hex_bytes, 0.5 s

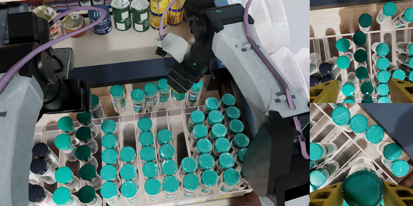R 67 570 406, -26 95 17, 58 1 81, 41. L -187 507 299, -2 94 34, 100 -1 7, 56. Camera 801, 0 86 51, 100 0 0

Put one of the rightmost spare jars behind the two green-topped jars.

7086576F69B08093CFB5290A84EA877EB77682469E
